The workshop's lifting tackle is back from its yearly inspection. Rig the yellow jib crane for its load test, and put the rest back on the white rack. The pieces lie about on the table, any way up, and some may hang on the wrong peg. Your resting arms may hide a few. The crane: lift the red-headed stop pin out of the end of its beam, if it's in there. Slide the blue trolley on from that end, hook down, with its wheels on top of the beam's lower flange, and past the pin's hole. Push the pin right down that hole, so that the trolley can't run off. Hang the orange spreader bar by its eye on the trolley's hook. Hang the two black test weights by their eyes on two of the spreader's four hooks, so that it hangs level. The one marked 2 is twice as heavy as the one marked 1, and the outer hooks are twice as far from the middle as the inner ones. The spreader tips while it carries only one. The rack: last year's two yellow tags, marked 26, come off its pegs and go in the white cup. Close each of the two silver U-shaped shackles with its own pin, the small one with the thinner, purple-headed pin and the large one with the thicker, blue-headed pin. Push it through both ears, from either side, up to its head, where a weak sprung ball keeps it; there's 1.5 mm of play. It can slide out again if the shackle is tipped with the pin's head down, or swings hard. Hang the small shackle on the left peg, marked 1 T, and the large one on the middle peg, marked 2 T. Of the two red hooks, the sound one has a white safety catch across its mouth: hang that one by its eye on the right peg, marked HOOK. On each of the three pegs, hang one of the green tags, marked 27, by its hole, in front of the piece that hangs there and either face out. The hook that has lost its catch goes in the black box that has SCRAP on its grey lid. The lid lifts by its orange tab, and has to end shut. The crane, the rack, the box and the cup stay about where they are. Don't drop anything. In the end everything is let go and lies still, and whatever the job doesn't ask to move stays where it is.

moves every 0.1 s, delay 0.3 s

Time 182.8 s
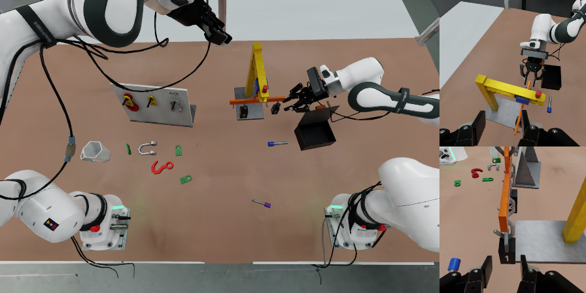C569 R575697372421561493492501600041e712633298 L510599365564573526536502407050e384563264

L521500466497500490500
L519506464497498490500
L518509463496496488500
L519512460495494487500
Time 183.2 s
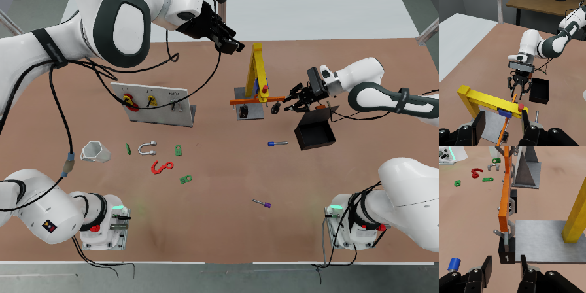C569 R575697372421561493492501600041e712633298 L518599357572565524536495407050e383563261

L512523460495491488500e493500482
L505531463494488489500
L500532469495488491500
L491535476495487493500
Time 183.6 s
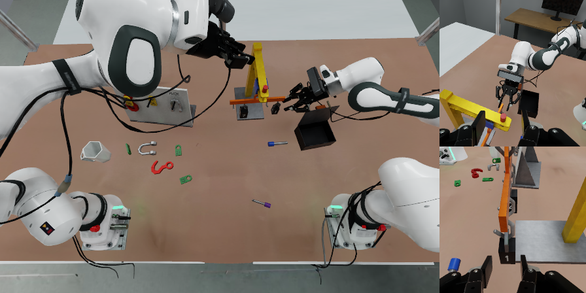C569 R575697372421561493492501600041e712633298 L524602348578556527541486410050e382563258

L485536481495486494500
L482537483495486495500
L487526484495490497500
L486525485496491498500
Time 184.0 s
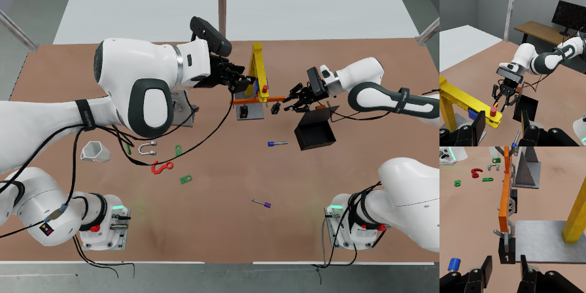C569 R575697372421561493492501600041e712633298 L523613343579551535550481416050e382563255

L483524488496490498500
L478529491496488498500
L482522491497491498500
L480522492497491499500
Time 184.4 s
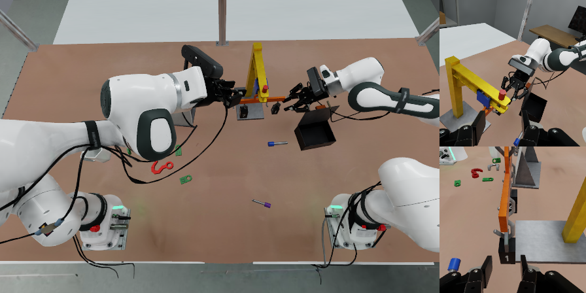C569 R575697372421561493492501600041e712633298 L517625341574550545561477425050e382563254

L478522492497490499500
L475525493497489499500
L481518492498492499500
L479518492498492500500
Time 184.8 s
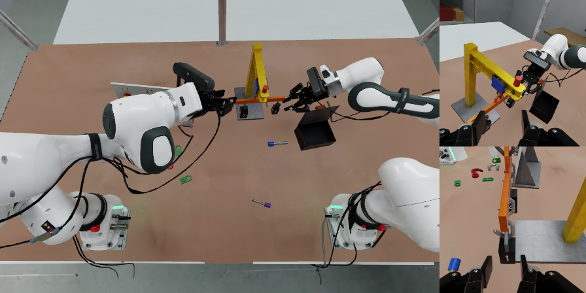C569 R575697372421561493492501600041e712633298 L509634341568551553570476433050e384563252

L477519493498491500500
L473521494498489500500
L481514493499492500500
L480514493500493501500e505506473
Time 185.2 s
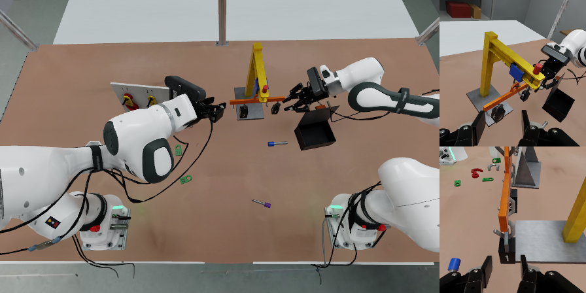C569 R575697372421561493492501600041e712633298 L501643341561553559577476441050e386564248

L478514494500493501500
L472518495500491501500
L479511494500493500500e505509468
L479511493500492500500e507512462
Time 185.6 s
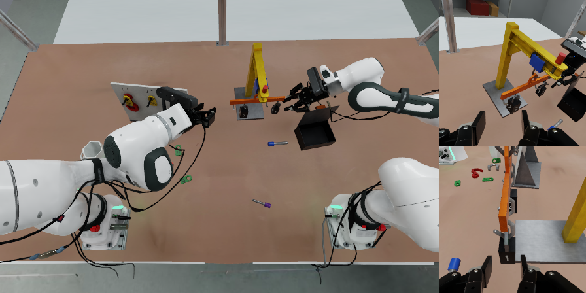C569 R575697372421561493492501600041e712633298 L492651342553555565584479450050e389565244

L477511493500491500500
L480509493500492500500
L479510492500493501500
L476512492500493501500e511528441
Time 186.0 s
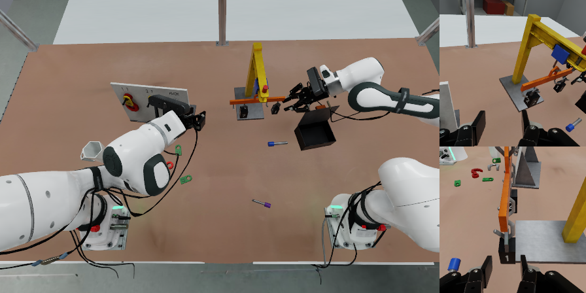C569 R575697372421561493492501600041e712633298 L481658342544556570589481459050e391567238

L478512493500493501500e512527446
L475512493501492502500
L473510493502492502500
L474512492501492503500e507509486
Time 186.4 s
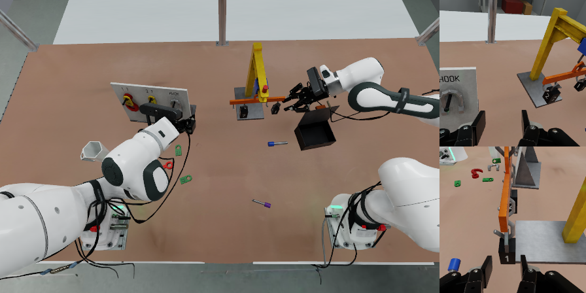C569 R575697372421561493492501600041e712634298 L470665341534558574594484469050e395570230

L486508494500495501500
L485508494500495501500
L483507494501494501500
L476510493501492502500
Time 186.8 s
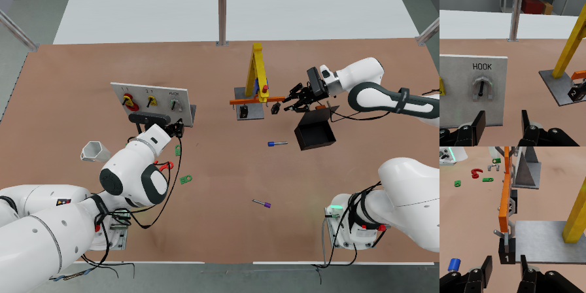C569 R575697372421561493492501600041e712634298 L457671340522559578598489481050e397574225

L486509492500495501500e507510486
L485511491499495501500e507510486
L483510492500494501500
L482507494502494501500
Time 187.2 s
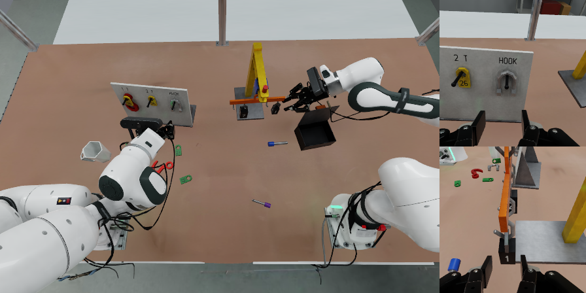C569 R575697372421561493492501600041e712634298 L447673339513558580599493489050e399574224

L488504495502496501500
L490503495502496500500
L493502495502497500500e506514479
L495502495501497499500e506516477
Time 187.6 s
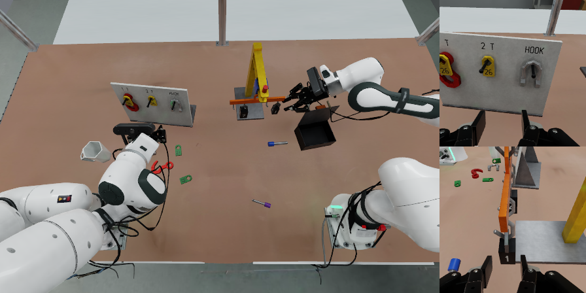C569 R575697372421561493492501600041e712634298 L437678337503559581600497499050e401576223

L500499497502499499500
L510496501503501498500
L514496502503502497500
L514498501502502497500
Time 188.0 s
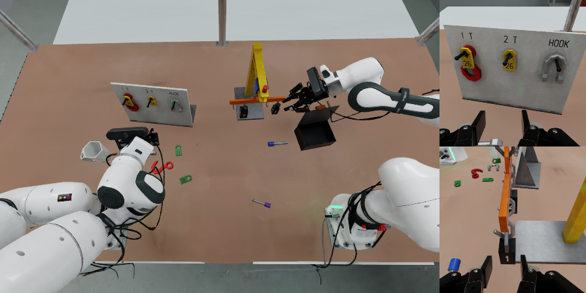C569 R575697372421561493492501600041e712634298 L426681334493559580600501508050e403577221

L513499500501502497500
L511500500501502497500e504514482
L512500500501502498500e504515481
L513498501501502498500
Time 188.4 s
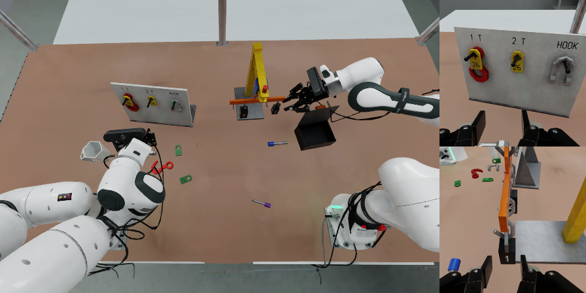C569 R575697372421561493492501600041e712634298 L425681334491558581600502509050e403579219

L517497503502503497500
L521497504501504496500e503513484
L523498503501504496500
L525496504501505496500
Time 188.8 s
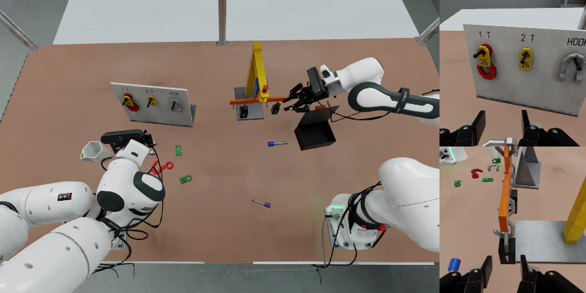C569 R575697372421561493492501600041e712634298 L421682333487558581599504513050e404580217

L528494506502505495500
L528495505501505495500
L528496505501505495500
L528496504501505495500
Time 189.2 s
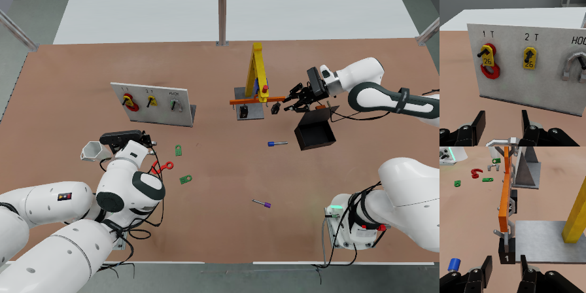C569 R575697372421561493492501600041e712634298 L419682333487558581599505513050e404582216

L528496504501505495500
L528496504501505495500
L528496504501505495500
L528496504501505495500
L523495504501504496500
L515495504501502497500
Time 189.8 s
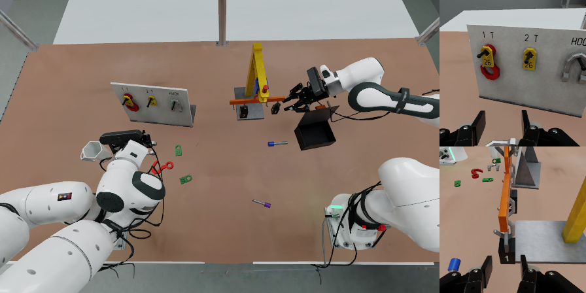C569 R575697372421561493492501600041e712634298 L421682333488558581599504512050e405582215

L507497503
L503499501
hold
hold
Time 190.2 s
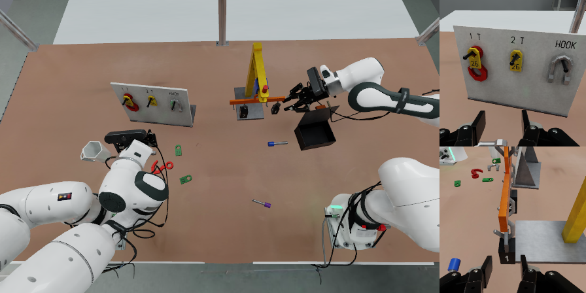C569 R575697372421561493492501600041e712634298 L426681334492557582600501509050e405584213

hold
L501497506497500500509
L502493511495501501509
L503490523490503501509
L504491532485506500500
L502497538481507500500
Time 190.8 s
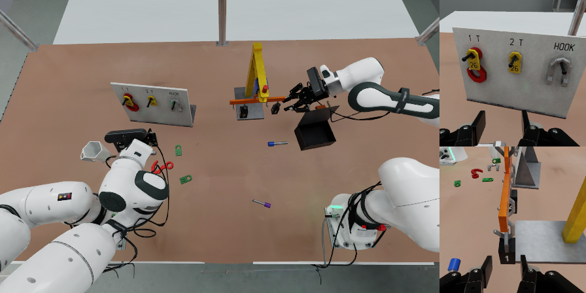C569 R575697372421561493492501600041e712634298 L426679335492557582600501509057e404582215

L499507538477507500500
L500517524479506501500
L502523524480506501500e479466585
L504523523482506502500e482475580
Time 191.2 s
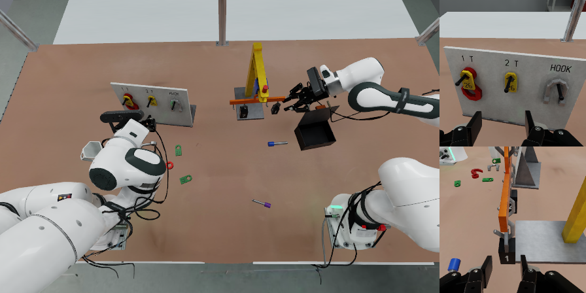C569 R575697372421561493492501600041e712634298 L426670348497562578600501504058e401575225

L504519519486506502500
L504519518486505501500
L504521513486504501500
L505522510487503501500
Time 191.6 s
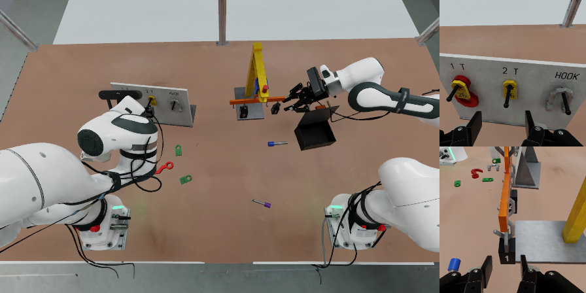C569 R575697372421561493492501600041e712634298 L425671357500572570600501499058e395567241

L504523506488502502500
L503524502489502503500
L503525499489501503500
L502524499489501503500
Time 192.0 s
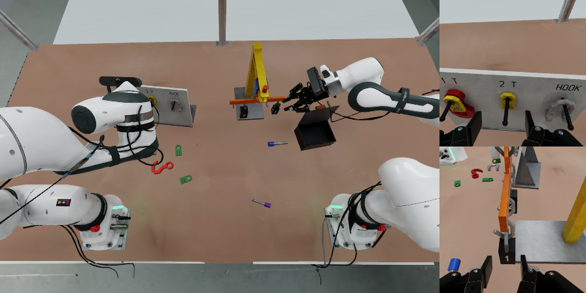C569 R575697372421561493492501600041e712634298 L426670365505576565600499494058e391564253

L502523498490501503500
L501524498490501503500
L501525498490501503500
L501526495490500503500
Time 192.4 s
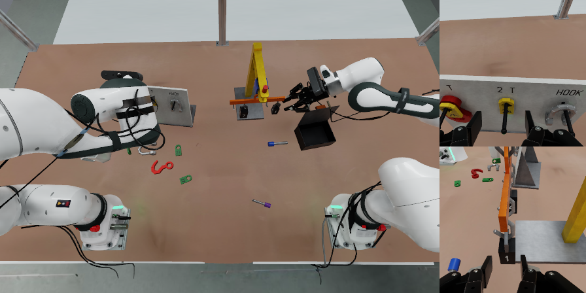C569 R575697372421561493492501600041e712634298 L426671368506578562600499492058e390564258

L501525494490500503500
L501525492491500503500
L501524490491500503500
L500524489492500503500
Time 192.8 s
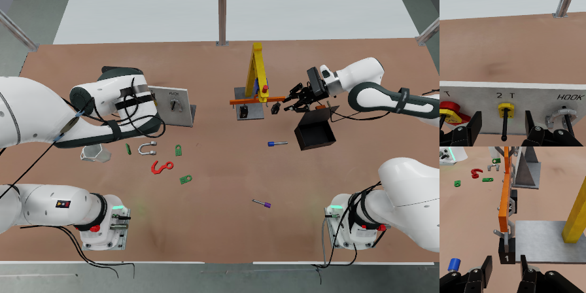C569 R575697372421561493492501600041e712634298 L426671370507580560600499491058e390563262

L500524488492499503500
L500524488492499503500
L500524488492499503500
L500524489492499503500
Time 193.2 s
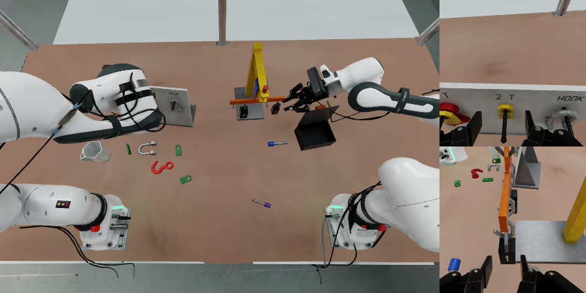C569 R575697372421561493492501600041e712634298 L426671371507580560599499490058e389563263

L500524489492499503500
L500524489492499503500
L500524489492499503500
L500525488492499503500
L501523490493500502500
L501519493495500502500
L499515495496499501500
L499512496497499501500
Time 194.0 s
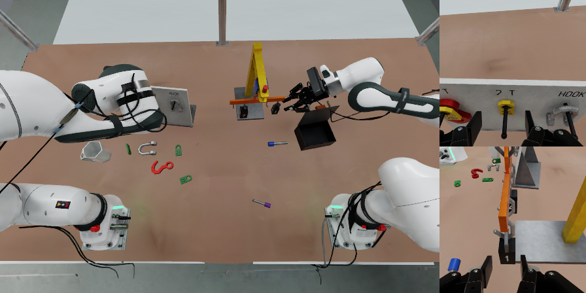C569 R575697372421561493492501600041e712634298 L426673369506582557600500490058e389564264

L499511496497499501500
L499511496497499501500
L499511496497500501500
L499511496497500501500
